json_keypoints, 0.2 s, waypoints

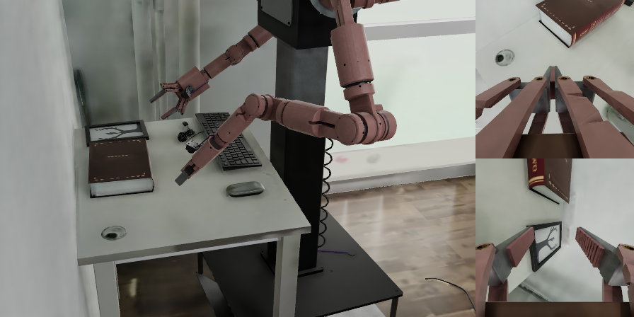R 389 -285 109, 87 6 -49, 49 -5 87, 64. L 439 206 103, 44 -48 -76, -73 -68 0, 0. Base. Head 0 52. Camera 765 1553 867, -30 -84 -45, -94 34 0
{"right": {"points": [284.5, -292.1, 167.8, 368.3, -282.9, 72.5, 409.7, -287.5, 145.8]}, "left": {"points": [386.0, 263.1, 194.7, 431.6, 199.3, 103.3, 446.3, 212.9, 103.4]}, "base": [0.0, 0.0, 0.000], "head": [0.000, 0.903]}

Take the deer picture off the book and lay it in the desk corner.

{"done": true}
